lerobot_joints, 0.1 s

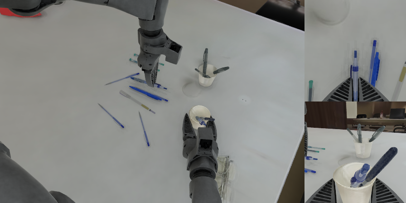R joints -77 -32 3 -107 24 -5 23, 527 -205 30, 82 48 -31, 50 -87 0, 67. L joints -39 0 113 -51 -46 58 -54, 567 10 31, 0 0 -100, -97 -23 0, 8. Camera 18 -372 825, 49 34 -81, 57 -82 0
{"right_j1.pos": -77.5, "right_j2.pos": -32.2, "right_j3.pos": 3.1, "right_j4.pos": -106.9, "right_j5.pos": 23.6, "right_j6.pos": -5.0, "right_j7.pos": 23.1, "right_grip.pos": 56, "left_j1.pos": -39.1, "left_j2.pos": -0.5, "left_j3.pos": 113.0, "left_j4.pos": -51.5, "left_j5.pos": -45.5, "left_j6.pos": 57.8, "left_j7.pos": -53.9, "left_grip.pos": 7}

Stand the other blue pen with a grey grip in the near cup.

{"right_j1.pos": -77.5, "right_j2.pos": -32.2, "right_j3.pos": 3.1, "right_j4.pos": -106.9, "right_j5.pos": 23.6, "right_j6.pos": -5.0, "right_j7.pos": 23.1, "right_grip.pos": 55, "left_j1.pos": -42.2, "left_j2.pos": 0.8, "left_j3.pos": 112.5, "left_j4.pos": -54.3, "left_j5.pos": -46.3, "left_j6.pos": 59.4, "left_j7.pos": -55.1, "left_grip.pos": 4}
